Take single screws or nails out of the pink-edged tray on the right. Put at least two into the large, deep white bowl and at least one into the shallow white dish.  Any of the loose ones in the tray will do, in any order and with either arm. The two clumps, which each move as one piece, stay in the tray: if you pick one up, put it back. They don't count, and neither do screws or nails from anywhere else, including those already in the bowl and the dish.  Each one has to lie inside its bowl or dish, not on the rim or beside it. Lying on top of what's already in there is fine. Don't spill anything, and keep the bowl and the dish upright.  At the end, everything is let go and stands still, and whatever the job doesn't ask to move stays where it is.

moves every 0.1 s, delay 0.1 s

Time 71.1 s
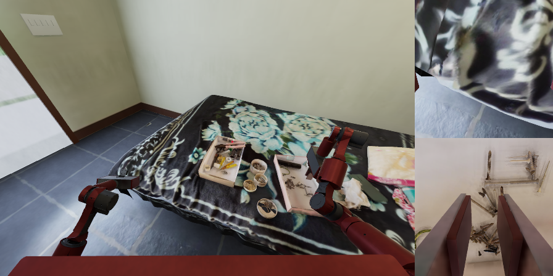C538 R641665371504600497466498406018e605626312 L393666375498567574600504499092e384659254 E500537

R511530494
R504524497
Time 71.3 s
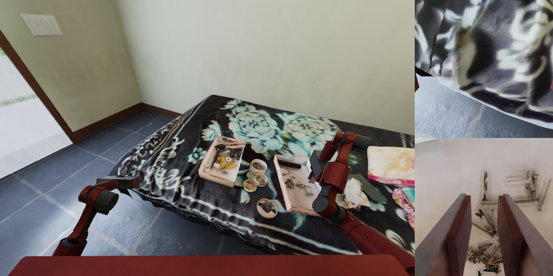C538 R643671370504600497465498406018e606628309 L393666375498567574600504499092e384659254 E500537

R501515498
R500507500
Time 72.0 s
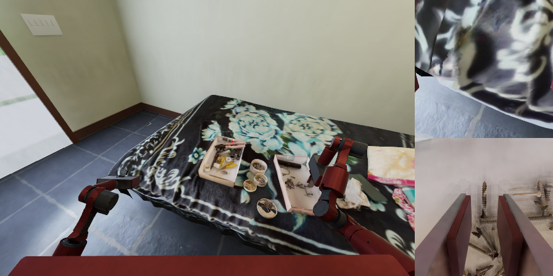C538 R644675370504600496465498406018e606630308 L393666375498567574600504499092e384659254 E500537

R503509499
R502511499
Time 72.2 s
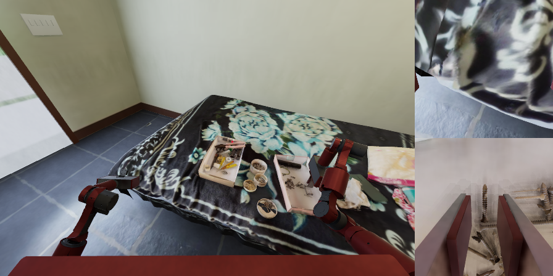C538 R644677369504600497465499406018e606631307 L393666375498567574600504499092e384659254 E500537

R501509500
R501507500
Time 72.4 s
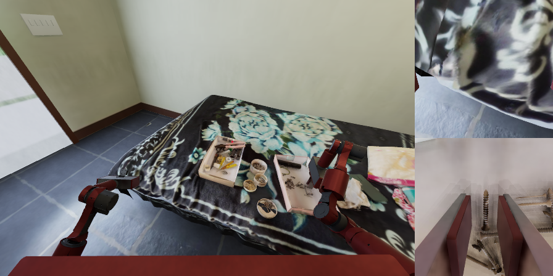C538 R644679369504600497465499406018e606631306 L393666375498567574600504499092e384659254 E500537

R501504499500500500483
R500501500500500500483
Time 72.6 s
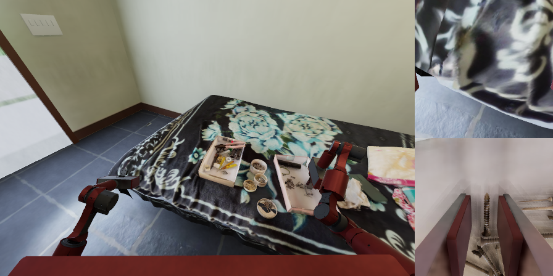C538 R645680369504600497465499406004e606631306 L393666375498567574600504499092e384659254 E500537

hold
hold
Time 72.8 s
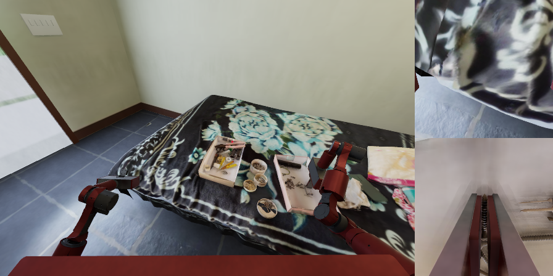C538 R645680369504600497465499406004e606632306 L393666375498567574600504499092e384659254 E500537

hold
R500496499
R500492500
R500482500
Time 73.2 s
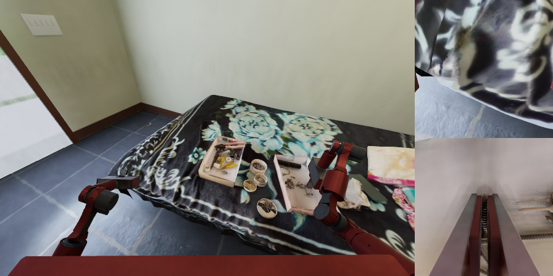C538 R644680369504600497464498407004e606631307 L393666375498567574600504499092e384659254 E500537

R500473500
R501470501
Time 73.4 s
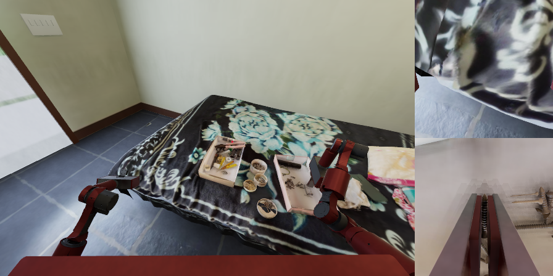C538 R644674369504600497464498407004e607630308 L393666375498567574600504499092e384659254 E500537

R501470501
R500479500
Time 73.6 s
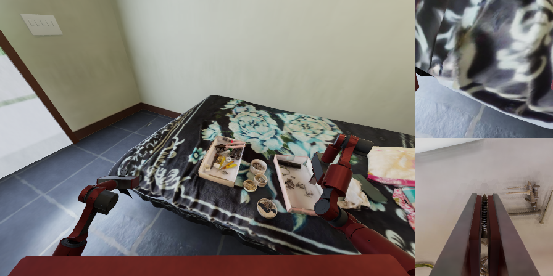C538 R644667369504600497464498407004e607628310 L393666375498567574600504499092e384659254 E500537

R500487500
R500494500
